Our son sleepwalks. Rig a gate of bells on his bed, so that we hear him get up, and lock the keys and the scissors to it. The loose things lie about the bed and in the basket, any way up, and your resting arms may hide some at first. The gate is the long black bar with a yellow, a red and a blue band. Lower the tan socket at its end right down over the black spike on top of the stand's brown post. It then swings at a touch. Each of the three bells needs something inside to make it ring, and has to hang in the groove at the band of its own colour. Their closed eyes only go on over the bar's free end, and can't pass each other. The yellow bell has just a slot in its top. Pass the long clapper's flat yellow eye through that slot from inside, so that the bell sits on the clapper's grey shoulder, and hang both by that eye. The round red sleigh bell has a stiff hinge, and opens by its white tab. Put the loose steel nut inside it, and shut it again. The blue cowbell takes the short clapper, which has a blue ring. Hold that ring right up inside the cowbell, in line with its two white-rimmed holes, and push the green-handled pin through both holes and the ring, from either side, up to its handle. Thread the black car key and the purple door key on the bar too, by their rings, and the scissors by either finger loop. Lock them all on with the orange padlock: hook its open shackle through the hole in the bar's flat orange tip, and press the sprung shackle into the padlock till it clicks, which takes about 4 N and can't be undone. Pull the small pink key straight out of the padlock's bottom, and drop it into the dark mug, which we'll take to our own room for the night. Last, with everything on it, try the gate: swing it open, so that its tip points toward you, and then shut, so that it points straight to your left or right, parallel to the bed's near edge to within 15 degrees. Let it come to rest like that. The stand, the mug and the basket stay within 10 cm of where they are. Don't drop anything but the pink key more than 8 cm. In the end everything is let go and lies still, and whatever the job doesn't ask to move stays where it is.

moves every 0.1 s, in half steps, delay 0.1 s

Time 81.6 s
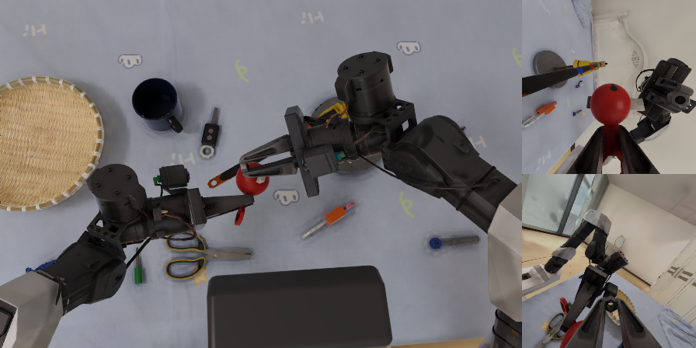C576 R497666291405524480470448580014 L501682282597512519514401494015

R496504502 L504504496
R498504500 L504504496
R498504502 L504504498
R498504502 L502502498
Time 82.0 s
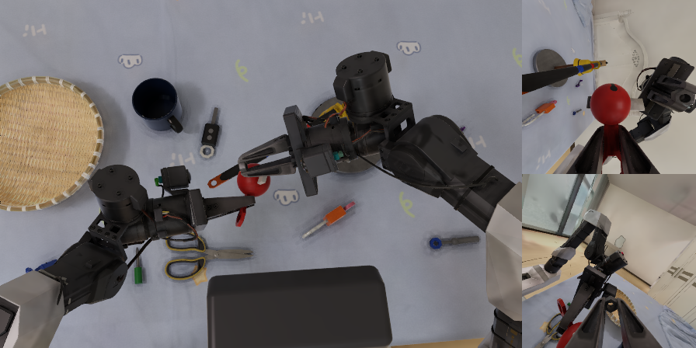C576 R497666291405524480470448580014 L501683282597512519514401494015

R498504502 L502502500
hold
hold
hold
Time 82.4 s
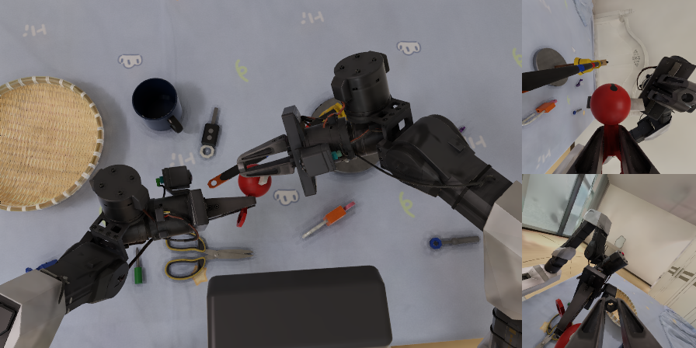C576 R496666291405524480470448580014 L501683282597513519514401495015

hold
R492512502
R484526505498502498490
R478540505
R476546505
R500534496
